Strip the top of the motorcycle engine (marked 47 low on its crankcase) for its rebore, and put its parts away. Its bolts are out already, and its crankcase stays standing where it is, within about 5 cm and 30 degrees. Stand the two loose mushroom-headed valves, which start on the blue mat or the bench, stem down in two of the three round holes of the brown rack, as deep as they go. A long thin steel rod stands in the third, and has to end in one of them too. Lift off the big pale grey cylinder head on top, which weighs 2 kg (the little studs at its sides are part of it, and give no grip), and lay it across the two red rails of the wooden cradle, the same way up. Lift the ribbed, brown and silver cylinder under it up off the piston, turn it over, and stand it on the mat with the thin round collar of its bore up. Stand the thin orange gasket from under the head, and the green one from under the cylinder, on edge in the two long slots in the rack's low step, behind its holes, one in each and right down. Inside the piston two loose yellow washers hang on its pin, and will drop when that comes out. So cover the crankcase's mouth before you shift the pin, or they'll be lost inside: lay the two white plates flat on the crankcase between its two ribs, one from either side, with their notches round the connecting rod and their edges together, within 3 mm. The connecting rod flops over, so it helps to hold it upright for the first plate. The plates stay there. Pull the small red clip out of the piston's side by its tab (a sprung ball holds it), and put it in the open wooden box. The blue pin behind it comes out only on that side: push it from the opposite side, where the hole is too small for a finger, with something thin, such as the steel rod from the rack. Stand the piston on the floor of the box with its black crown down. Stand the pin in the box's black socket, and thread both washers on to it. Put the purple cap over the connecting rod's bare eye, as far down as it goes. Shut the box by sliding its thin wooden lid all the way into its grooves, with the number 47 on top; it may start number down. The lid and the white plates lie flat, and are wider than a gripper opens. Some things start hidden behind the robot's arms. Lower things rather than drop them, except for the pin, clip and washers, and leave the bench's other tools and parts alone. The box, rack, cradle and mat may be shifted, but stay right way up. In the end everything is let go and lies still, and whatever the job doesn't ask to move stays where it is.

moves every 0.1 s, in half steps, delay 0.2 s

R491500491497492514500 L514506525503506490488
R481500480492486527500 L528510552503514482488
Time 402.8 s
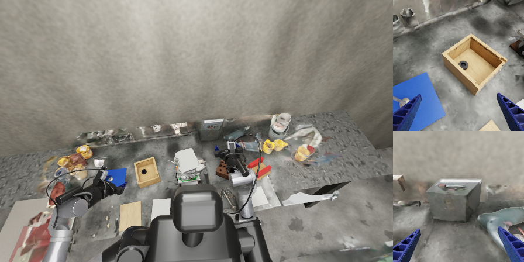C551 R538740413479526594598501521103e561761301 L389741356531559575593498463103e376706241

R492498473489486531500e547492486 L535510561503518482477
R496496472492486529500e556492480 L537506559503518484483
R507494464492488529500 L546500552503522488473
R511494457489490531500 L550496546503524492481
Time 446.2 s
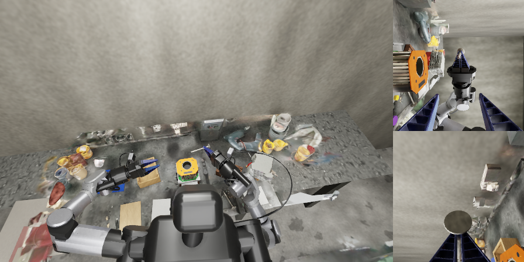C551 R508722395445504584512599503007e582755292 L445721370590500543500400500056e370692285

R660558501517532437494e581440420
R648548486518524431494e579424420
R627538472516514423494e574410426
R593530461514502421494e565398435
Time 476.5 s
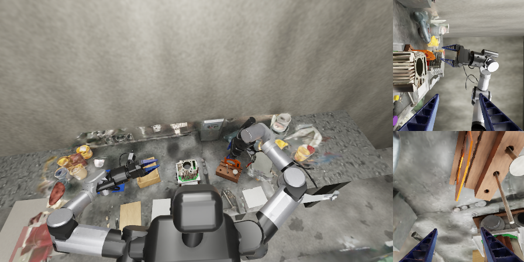C551 R540746397474596515487511402059e591684329 L445721371590500543500400500056e370692285

R427500490514430481500e445504538
R425498488514428481500e439502537
R421496486514424481500e435502533
R425496484514424481500e433502531
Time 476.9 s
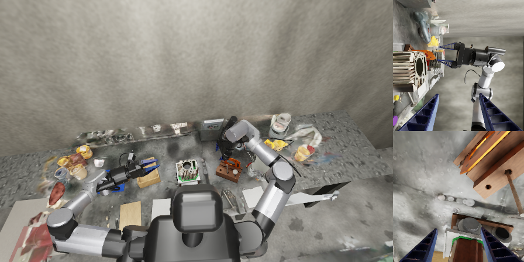C551 R525747395481597512538519409059e581685336 L445721371590500543500400500056e370692285

R425494482514426481500e432500527
R429494482514426481500e432500523
R431494480512428481500e432500519
R437494479509436483500e435500515
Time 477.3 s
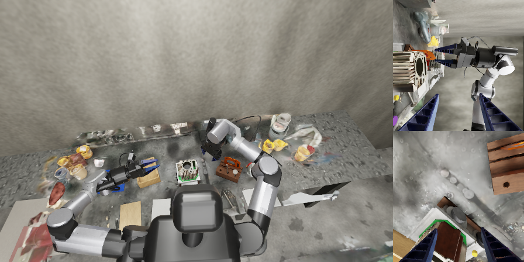C551 R512747391487598512579518441059e569685342 L445721371590500543500400500056e370692285

R443492479509440483500e439498509
R451492480507446485500e445498506
R457492483505454486500e452498504
R467494487505464490500e462500501
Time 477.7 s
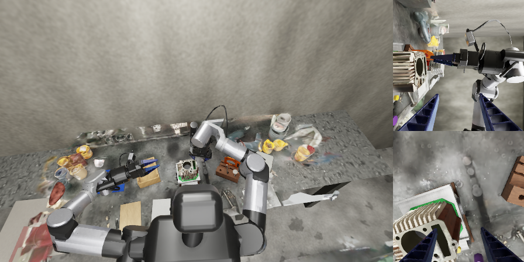C551 R498746386494599515600507493059e555685345 L445721371590500543500400500056e370692285

R475496490505474492500e474500500
R486498495502486494500e484500501
R494498498502494498500e492498499
hold
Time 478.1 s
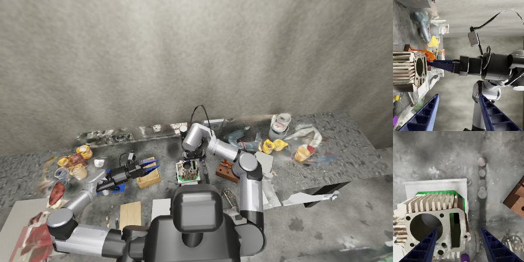C551 R492745383497599517599500516059e548686345 L445721371590500543500400500056e370692285

hold
hold
hold
R500510500
